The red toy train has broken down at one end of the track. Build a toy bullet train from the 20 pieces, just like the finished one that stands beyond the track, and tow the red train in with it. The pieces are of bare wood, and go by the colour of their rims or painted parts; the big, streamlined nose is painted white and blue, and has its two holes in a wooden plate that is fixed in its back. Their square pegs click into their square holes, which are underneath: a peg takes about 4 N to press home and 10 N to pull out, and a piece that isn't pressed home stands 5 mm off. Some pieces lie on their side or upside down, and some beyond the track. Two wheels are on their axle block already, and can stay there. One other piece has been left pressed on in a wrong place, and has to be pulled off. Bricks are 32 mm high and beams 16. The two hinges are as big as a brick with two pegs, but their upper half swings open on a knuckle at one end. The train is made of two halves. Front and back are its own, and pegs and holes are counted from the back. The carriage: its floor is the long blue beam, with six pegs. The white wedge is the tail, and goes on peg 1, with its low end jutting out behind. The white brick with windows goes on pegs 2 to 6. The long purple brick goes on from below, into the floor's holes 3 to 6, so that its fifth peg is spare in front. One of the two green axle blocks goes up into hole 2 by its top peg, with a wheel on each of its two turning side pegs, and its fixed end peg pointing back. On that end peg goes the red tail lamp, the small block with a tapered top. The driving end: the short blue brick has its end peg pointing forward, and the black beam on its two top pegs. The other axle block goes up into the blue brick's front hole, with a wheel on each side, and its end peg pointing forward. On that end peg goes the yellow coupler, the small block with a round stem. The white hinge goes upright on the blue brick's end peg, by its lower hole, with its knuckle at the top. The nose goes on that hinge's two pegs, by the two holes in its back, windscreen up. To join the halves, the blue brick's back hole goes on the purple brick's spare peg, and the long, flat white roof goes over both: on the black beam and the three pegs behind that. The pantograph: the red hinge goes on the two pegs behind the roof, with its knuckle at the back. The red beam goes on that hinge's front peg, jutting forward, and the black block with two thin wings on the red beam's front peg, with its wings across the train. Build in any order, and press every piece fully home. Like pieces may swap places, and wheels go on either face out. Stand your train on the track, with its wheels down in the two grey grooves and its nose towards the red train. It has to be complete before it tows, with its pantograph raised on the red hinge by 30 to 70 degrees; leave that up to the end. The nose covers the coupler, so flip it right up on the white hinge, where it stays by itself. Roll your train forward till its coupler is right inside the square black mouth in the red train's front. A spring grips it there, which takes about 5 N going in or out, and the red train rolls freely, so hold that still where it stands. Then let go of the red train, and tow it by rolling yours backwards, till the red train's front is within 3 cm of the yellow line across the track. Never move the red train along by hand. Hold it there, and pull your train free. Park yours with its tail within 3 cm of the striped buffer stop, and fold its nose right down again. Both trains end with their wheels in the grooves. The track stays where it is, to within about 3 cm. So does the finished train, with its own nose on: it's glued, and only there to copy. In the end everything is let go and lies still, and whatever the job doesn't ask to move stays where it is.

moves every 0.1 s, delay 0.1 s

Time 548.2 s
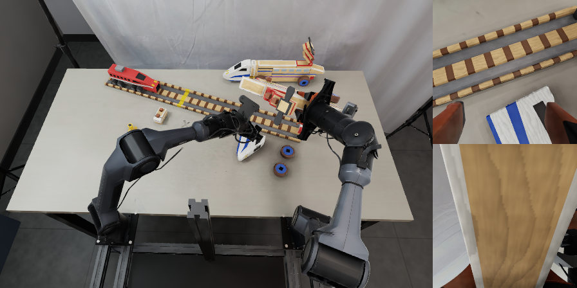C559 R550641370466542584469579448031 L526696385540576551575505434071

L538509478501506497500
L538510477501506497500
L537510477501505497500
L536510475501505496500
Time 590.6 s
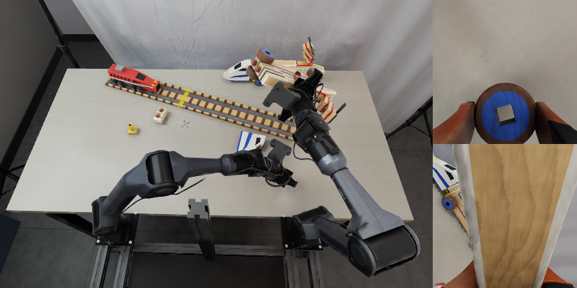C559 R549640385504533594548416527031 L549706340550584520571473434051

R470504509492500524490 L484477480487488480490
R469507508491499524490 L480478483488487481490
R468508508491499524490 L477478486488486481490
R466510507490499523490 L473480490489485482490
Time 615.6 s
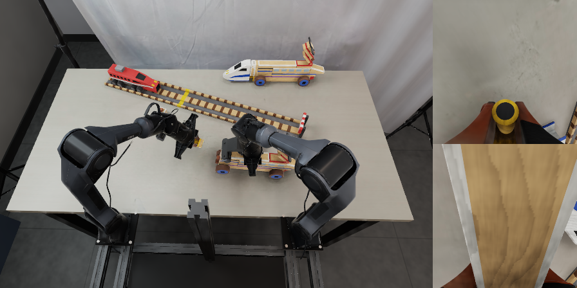C559 R526702352523597505506494600031 L475708376534592521537467587016

R515520489493498490490 L514513460479494501490
R513517490495499491490 L512510466482495501490
R513513491495499492490 L511509465483495502490
R513512489495500492490 L510508466484495502490
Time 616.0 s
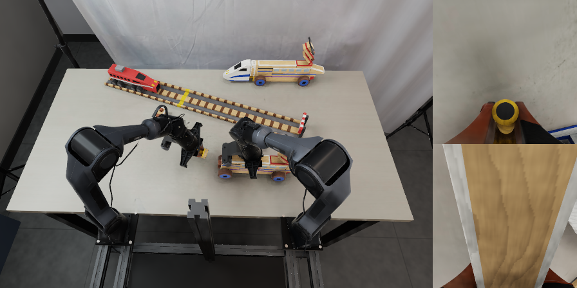C559 R528705351527596503504496600031 L478712366532595507533483593016

R512511489495500493490 L509507466484495503490
R512511489495500493490 L507506471486496502490
R512511489495500493490 L509503477489498502490
R511510490495500494490 L511502482491498501490
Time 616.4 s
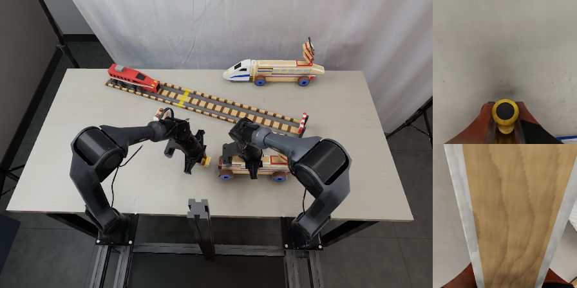C559 R528705351528596503503496600031 L481714360529596498529494596016

R507507492496501496490 L512501484493499501490
R503504493498502498490 L510501485493499501490
R503504493498502498490 L509501486494499501490
R503504494498502499490 L508500486494499502490
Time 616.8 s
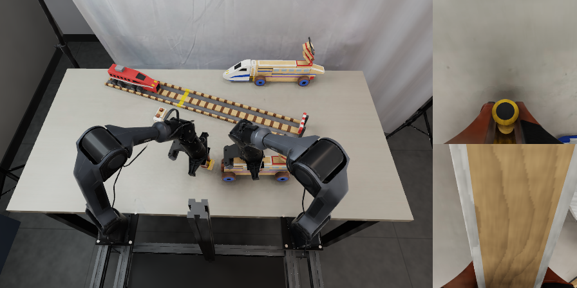C559 R530707351531595502501497600031 L484714357529596494527498596016

R504504494498502499490 L508500486494499502490
R504504494498502498490 L507500487494499501490
R503504494498502499490 L504501489495500501490
R503504494498502499490 L501501490496500501490
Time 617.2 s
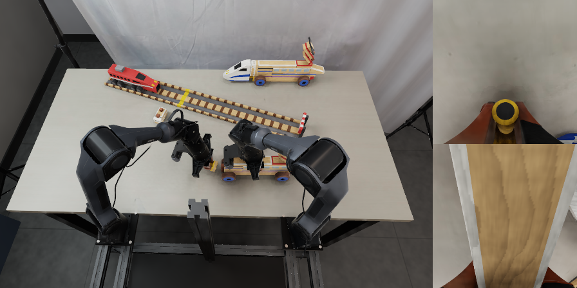C559 R530707351531595502501497600031 L487715356528596492526501597016

R503504494498502498490 L500500490496500501490
R503504494498502498490 L500500490496500501490
R504504494498502499490 L500500490496500501490
R504504494498502499490 L500500491496500501490
R503504494498502499490 L500500492497500501490
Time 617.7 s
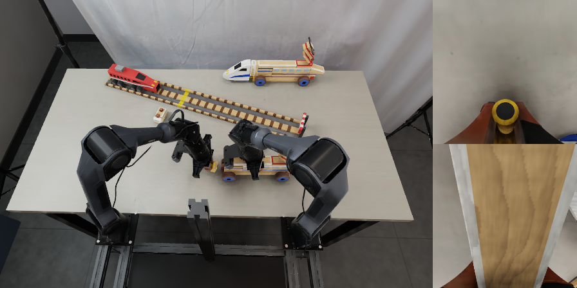C559 R530707351531595502501497600031 L487715355528596491526502597016

R503504494498502498490 L500500495
R503504494498502498490 L501499498
R503504494498502499490 L500499499
R504504494498502499490
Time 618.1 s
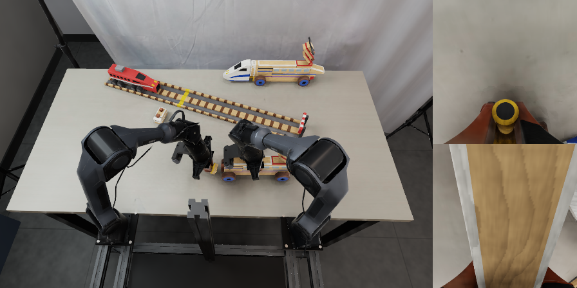C559 R530707351531595502501497600031 L487715353527596488526504596016

R504504494498502498490
R503504494498502498490
R503504494498502499490 L503499503500498499490
R504504494498502499490 L505499505500496499490
R504504494498502499490 L507499504501497499490
R503504494498502498490 L508500503
R503504494498502498490 L508500502
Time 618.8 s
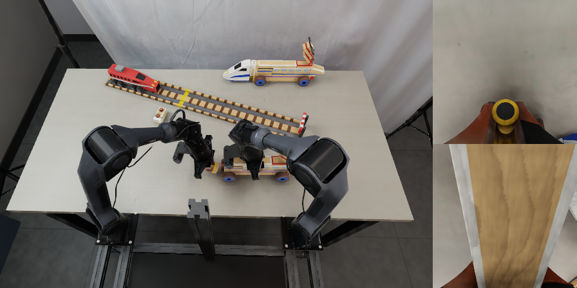C559 R530707351531595502501497600031 L488714354528595489523505597016

R503504494498502499490 L506501502
R504504494498502499490 L507501502
R504504494498502499490 L508501503
R503504494498502499490 L506503502
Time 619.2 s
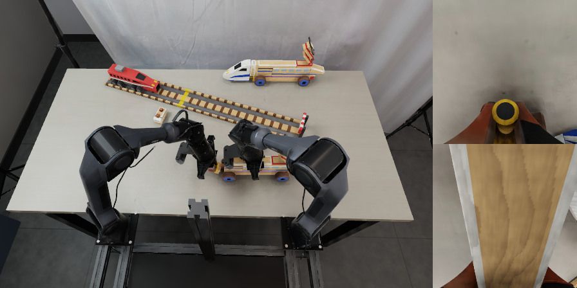C559 R530707351531595502501497600031 L491714353528595489523505597016

R503504494498502498490 L502505500
R503504494497501499490 L501506498
R503504494498502499490 L501507497
R503504494498501499490 L501509495
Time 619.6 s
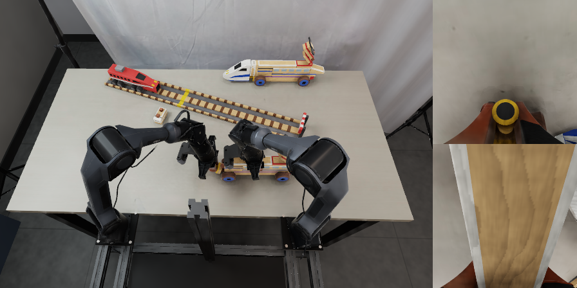C559 R530707351531595502502497600031 L491715353528595489522505597016

R503504494498501499490 L501509494
R503503495498501499490 L502509494
R502503495 L502508493
R502503495 L502507493
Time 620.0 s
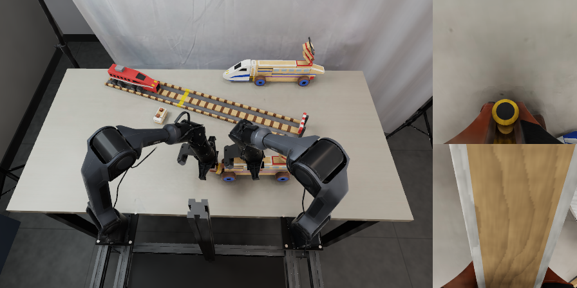C559 R530707351531595502502497600031 L491716353528595490522503598016

R503504494497501499490 L502506493
R502504494497501499490 L502505494
R502504494 L502505494
R502503494 L501504494
R502503495 L500504494
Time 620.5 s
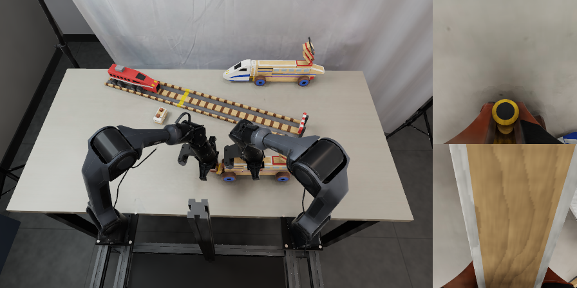C559 R530707351531595502502497600031 L492716353529595491522503598016

R501504495 L500504494
R500503495 L500504495
R499503496 L499504495
R499503496 L498504496
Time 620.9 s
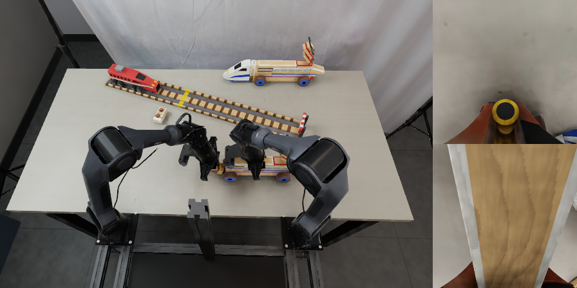C559 R531707350532595501503498600031 L493716353530595492521502598016

R498503496 L498503496
R498503496 L498503496
R498503496 L497503496
R498503496 L498503496
R498503496 L498503496
R498503496 L498503496
R498503496 L498503496
R498503496 L498503496
R498503496 L501502498497500500490
R498503496 L504500500496499498490
R498503496 L504501499496496494490
R498503496 L504502499497494490490
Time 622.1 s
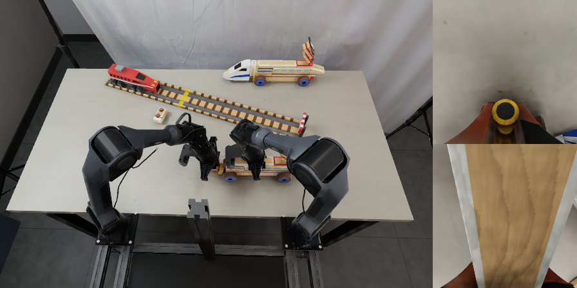C559 R531707350532595501503498600031 L493716353531595491521503598016

R497503496 L504503499498492488490
R497503496 L504503499499491487490
R496503497 L503501500500490488490
R496503497 L502500501500490489490
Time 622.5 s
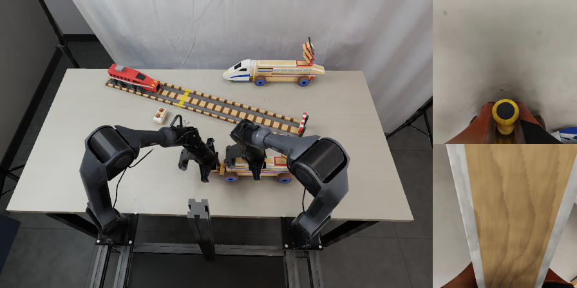C559 R532707350533594500504498600031 L494718353544590492512503599016

R496503497 L511499501499493491490
R495503497 L521497502499497492490
R495503497 L528497503500501493490
R494503497 L533496503500504493490
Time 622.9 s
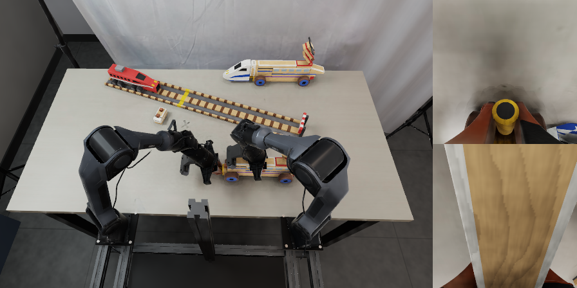C559 R533707349535594499506499600031 L497718352552585494506503600016

R489503499500496503490 L531497502500501492490
R482503501501495505490 L528497501500497491490
R477504502501494508490 L521496501499494494490
R473506503501494510490 L516495501499493499490
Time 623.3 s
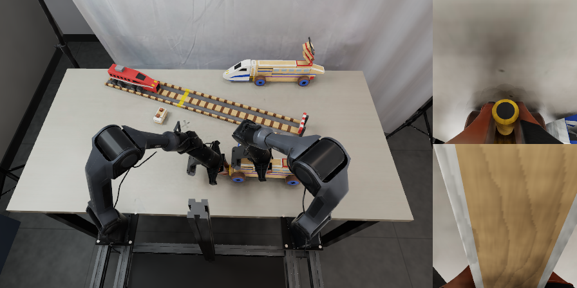C559 R539706348542591496509500600031 L503719352557582493508503600016

R470507503501494511490 L512494502500496502490
R469507503501494512490 L511493503500500504490
R468507503501494512490 L498494503
R468507503501494512490 L489494503
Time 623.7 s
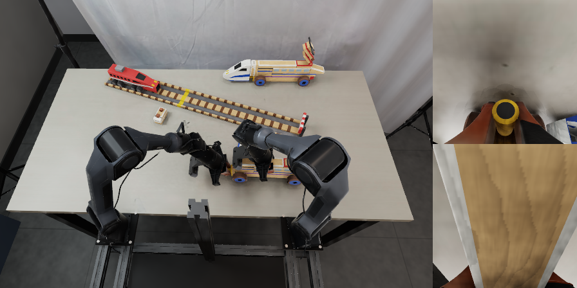C559 R540706348543590496509500600031 L504719352554584495506503600016

R468507503501494512490 L485495503
R471506503501494511490 L483495503499499500490
R476504503501494509490 L483495503499499501490
R479503503501494507490 L484496503
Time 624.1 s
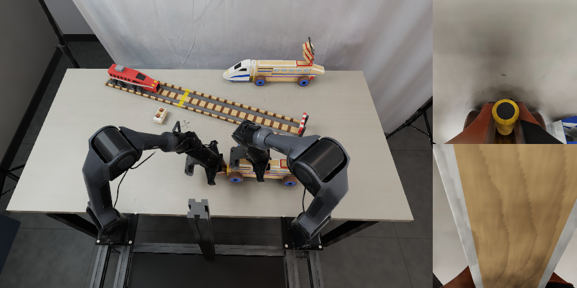C559 R536707348539592497508500600031 L500718352553584495507502600016

R481502503501495506490 L484496503
R484502503500495506490 L484497504499499502490
R486502503500496505490 L483496505
R489502503500496504490 L483496506
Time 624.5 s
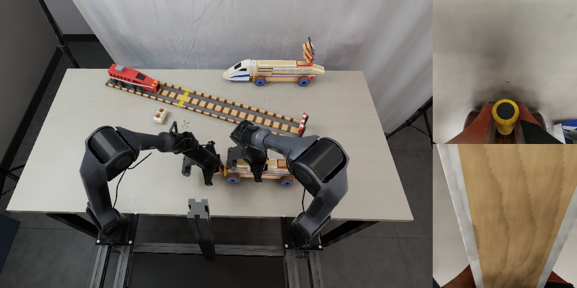C559 R534707348536593497507500600031 L498718351553585495507502600016

R491502503501496504490 L482496506
R494502503501497503490 L486496506
R496502503500497502490 L489496505
R498502503500497501490 L491497505
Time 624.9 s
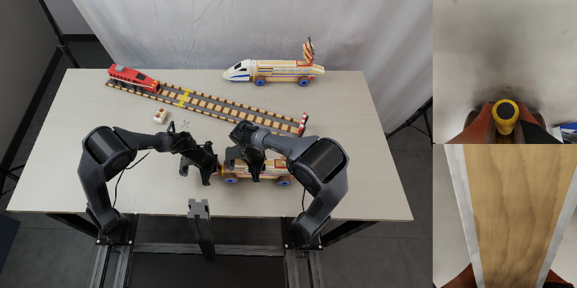C559 R532707348533594498506500600031 L495718351552585494506503600016

R498502503500497501490 L491497505
R499502503500497500490 L491496506
R499502503500497500490 L491496506
R499502503500497500490 L491497505
R499502503500497500490 L493497505
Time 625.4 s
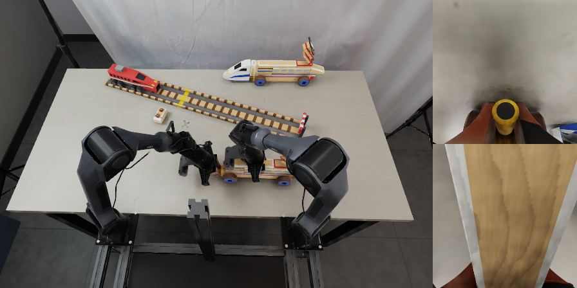C559 R531707348533594498506500600031 L495718351552585494507503600016

R501502503 L495497505
R503502503500497499490 L497497505
R504502503500497498490 L499497505
R505502502500497498490 L500497505
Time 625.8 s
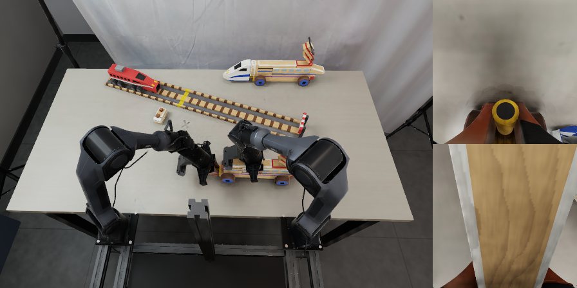C559 R529707348531595498506500600031 L493718351551586493507504600016

R505502502500497498490 L500498504
R506502502500497498490 L501498504
R506502502500497498490 L501498504
R506502502500497498490 L501498504
R506502502500497498490 L501498504
R506502502500497498490 L501499504
R506502502500497498490 L501499504
R506502502500497498490 L501499503
R506502502500497498490 L501499503
R506502502500497498490 L501499503
R506502502500497498490 L501499502
R506502502500497498490 L501499502
R506502502500497498490
R506502502500497498490
R506502502500497498490
R506502502500497498490
R506502502500497498490
R506502502500497498490
R506502502500497498490
R506502502500497498490 L500500499500500500521
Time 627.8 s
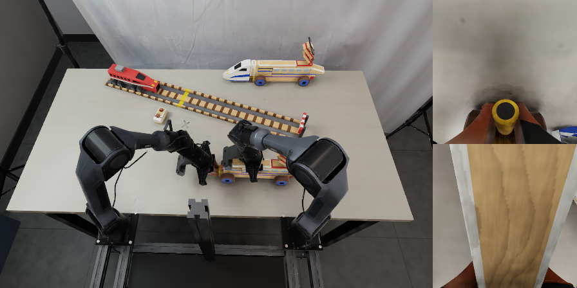C559 R529707348531595498506500600031 L493718351551586492507504600016

R506502502500497497490 L500500497499501500521
R506502502500497497490 L500501496500502500514
R506502502500497498490 L502502492500504500500
R507502502500498498490 L497492492500504500500
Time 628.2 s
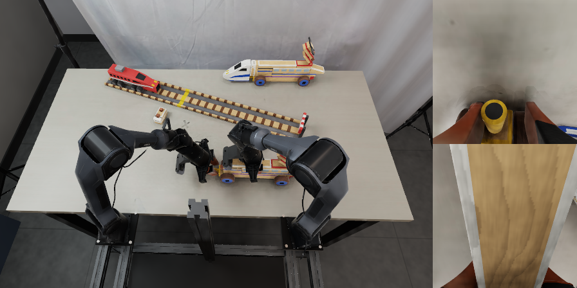C559 R529707348530595498506500600031 L492718353552585494504504600035

R507502502500497498490 L491482492500504500500
R506502502500497497490 L482474501507506501516
R506502502500497497490 L476472509513507502516
R506502502500497498490 L474476514518509503508
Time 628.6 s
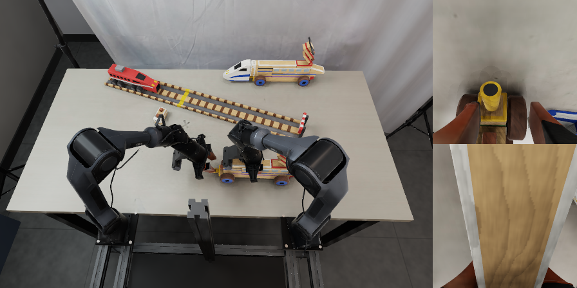C559 R529707348530595498506500600031 L489710356553585498504499600047

R507502502500498498490 L476482515520509504500
R506502502500497497490 L478484516522510505500
R506502502500497498490 L480484518524511506500
R506502502500497498490 L481483518524511506500
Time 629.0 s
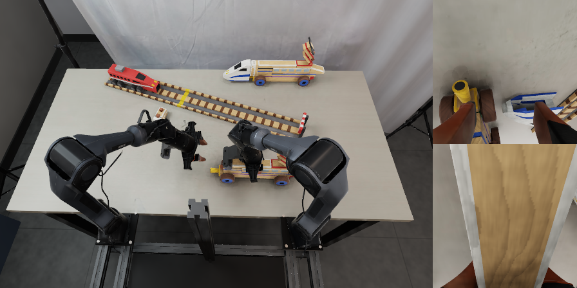C559 R529707348530595498506500600031 L481701364552584515509477597051

R506502502500497497490 L482482518524510506500
R506502502500497497490 L482479517524510507500
R506502502500497498490 L482478517524509508500
R507502502500498498490 L482477517524509509500
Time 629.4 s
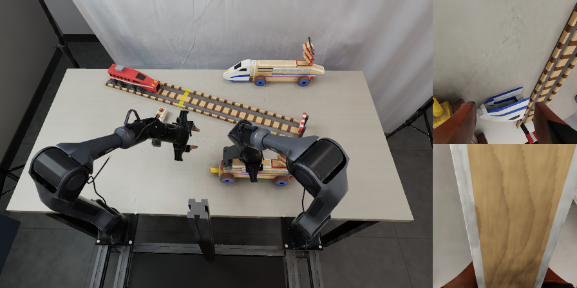C559 R529707348530595498506500600031 L474692373551579535515452587051

R506502502500497497490 L483477517524509509500
R506502502500497497490 L482479516524509511500
R506502502500497498490 L481481516523508512500
R507502502500498498490 L480487516522508515500
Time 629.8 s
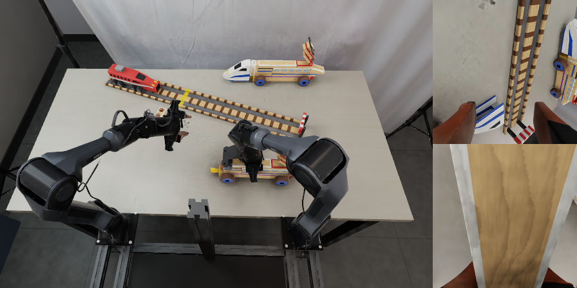C559 R529707348531595498506500600031 L468683381548570553522432570051

R507502502500497498490 L479492516521509517500
R506502502500497498490 L479496515520509519500
R506502502500497498490 L479498515519509520500
R506502502500497498490 L480498514518508521500
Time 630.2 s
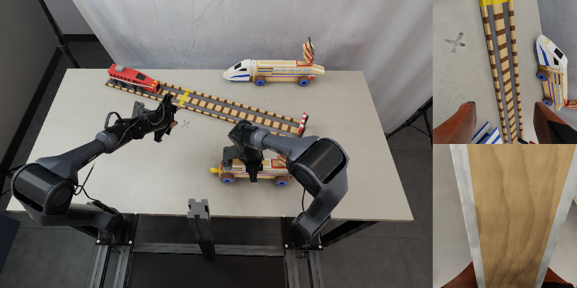C559 R529707348531595498506500600031 L460678387542564565534423554051

R506502502500497497490 L481498513518509522500
R506502502500497497490 L482498512518509522500
R506502502500497498490 L483497511517509522500
R507502502500498498490 L485497510517509523500
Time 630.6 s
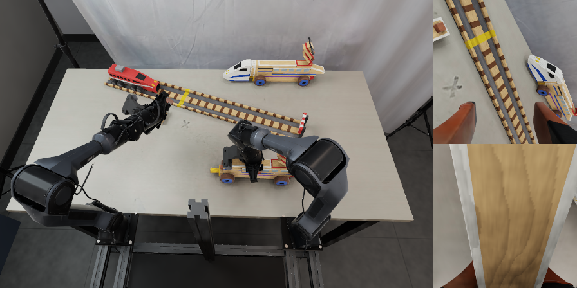C559 R529707348531595498506500600031 L451676394532556577553422534051

R506502502500497498490 L486496509516509523500
R506502502500497498490 L487497507515509524500
R506502502500497498490 L488497506515509523500
R506502502500497498490 L490500506514510524500
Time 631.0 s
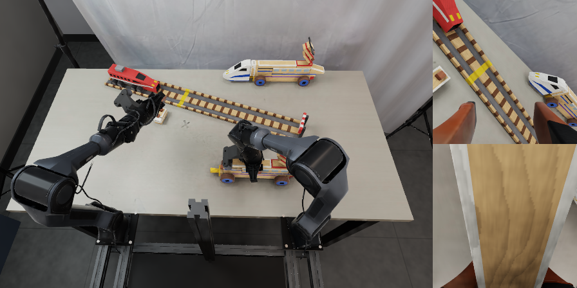C559 R529707348531595498506500600031 L444673398526547585570430517051

R506502502500497497490 L491503506513510525500
R506502502500497497490 L493514506510511526500
R506502502500497498490 L494525507507511527500
R507502502500498498490 L496538507503512526500
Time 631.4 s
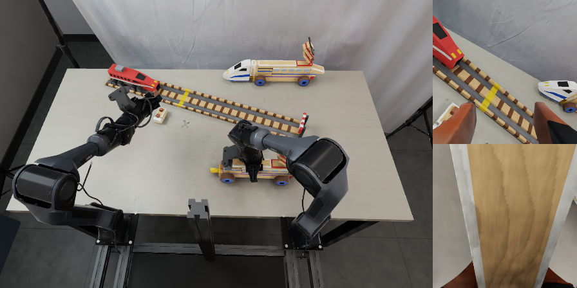C559 R529707348531595498506500600031 L438673402522539590585447502051

R506502502500497498490 L498545507500513526500
R506502502500497498490 L501537503499511520500
R506502502500497497490 L503538502498511518500
R506502502500497498490 L503542503498512518500
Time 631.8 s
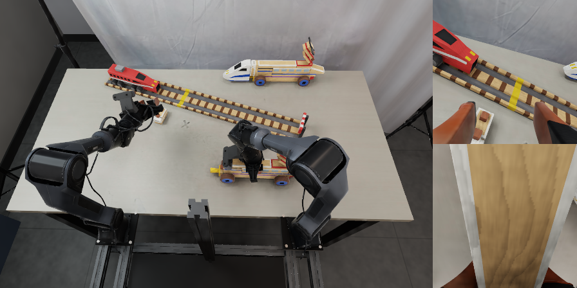C559 R529707348531595498506500600031 L435683405521542588594468493051

R506502502500497498490 L504542502498511517500
R506502502500497498490 L505544501498513517500
R506502502500497497490 L505543501498513516500
R506502502500497498490 L505541500498513515500
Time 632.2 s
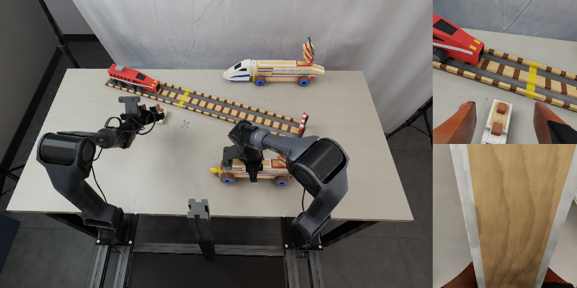C559 R529707348531595498506500600031 L433695407521546586597483485051

R506502502500497498490 L507531499498511511500
R506502502500497498490 L509524501499510509500
R506502502500497498490 L511520504500509507500
R506502502500497498490 L511518505501508506500
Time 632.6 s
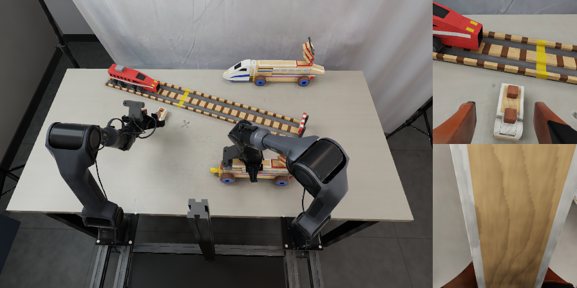C559 R529707348531595498506500600031 L432704408523550583597492478051

R506502502500497498490 L511516504501507506500
R506502502500497498490 L510515502500507505500
R506502502500497498490 L510513502500506505500
R506502502500497498490 L510513501500506504500
